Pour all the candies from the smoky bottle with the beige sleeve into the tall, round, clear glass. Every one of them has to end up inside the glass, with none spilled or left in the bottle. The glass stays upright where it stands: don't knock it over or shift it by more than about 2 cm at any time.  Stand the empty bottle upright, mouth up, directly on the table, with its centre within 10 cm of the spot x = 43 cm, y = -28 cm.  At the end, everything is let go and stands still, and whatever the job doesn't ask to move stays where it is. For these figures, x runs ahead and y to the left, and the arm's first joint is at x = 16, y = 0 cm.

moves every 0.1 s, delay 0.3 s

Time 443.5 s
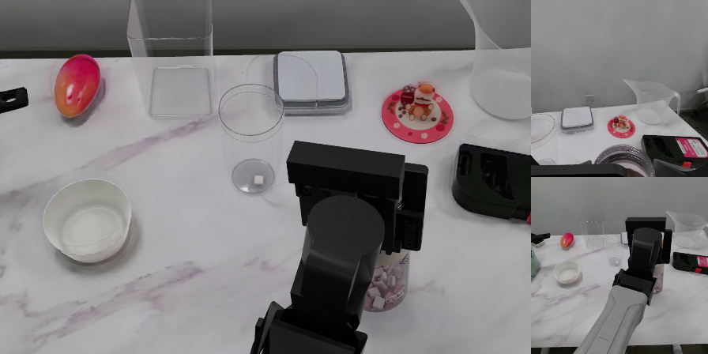C554 R528646357529512595595483473066

R484484528488486478490
R485484529489487477490
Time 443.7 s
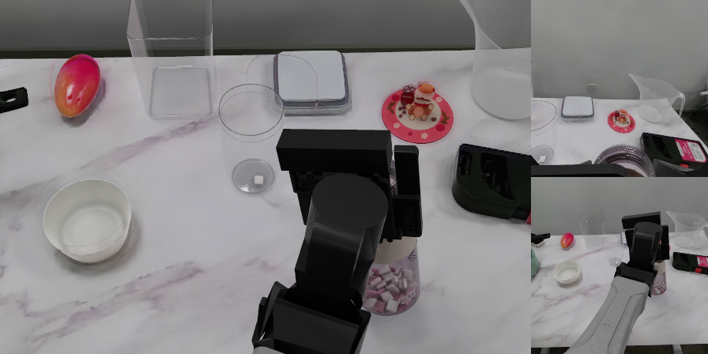C554 R527648359525519595594473481066

R484486531489487477490
R483487532489488477490
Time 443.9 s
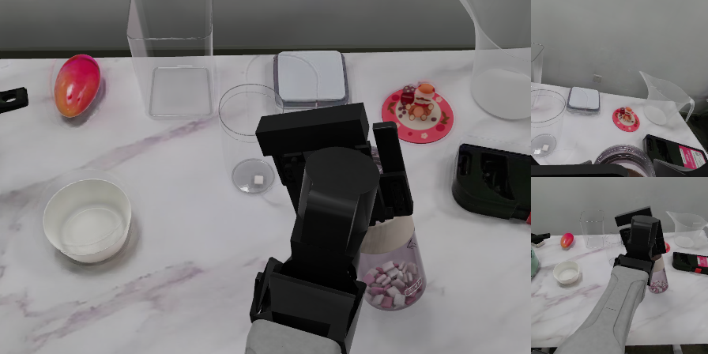C554 R524648363519526595593464491066

R485487533488489477490
R486486534489489477490
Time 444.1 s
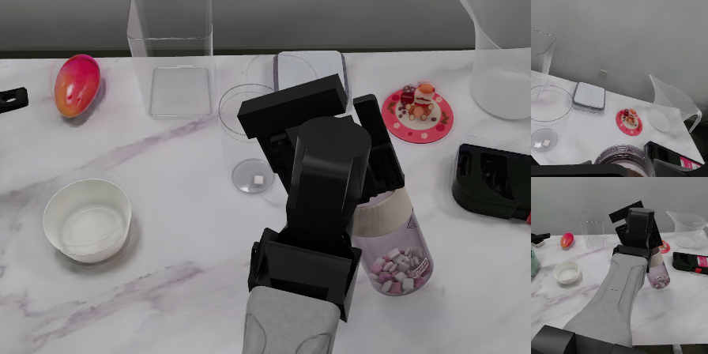C554 R521648368515531594590456501066

R488485532489490477490
R490486527490491478490
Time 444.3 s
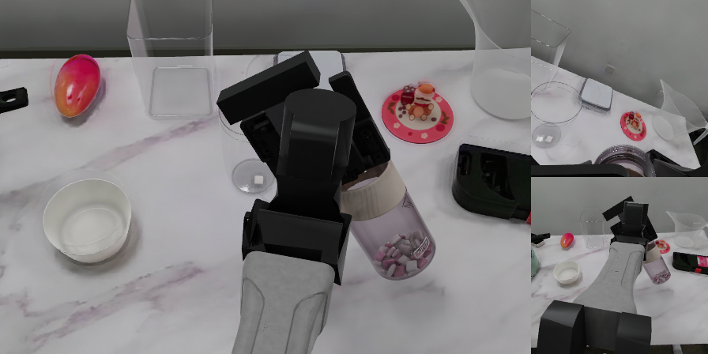C554 R518649374510537592585449511066

R493487520492493481490
R494488516493494483490
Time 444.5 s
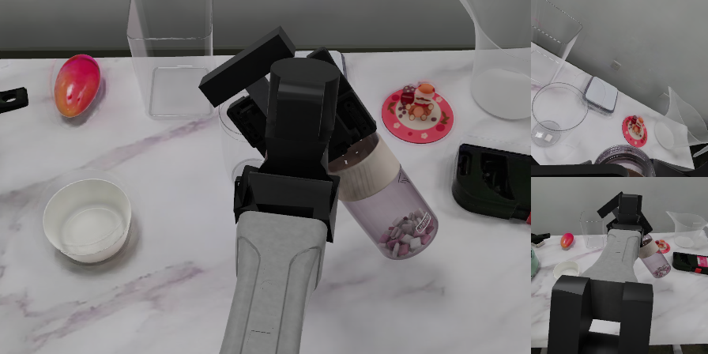C554 R516649380508542590580443520066

R496488513493494484490
R496488513494494485490
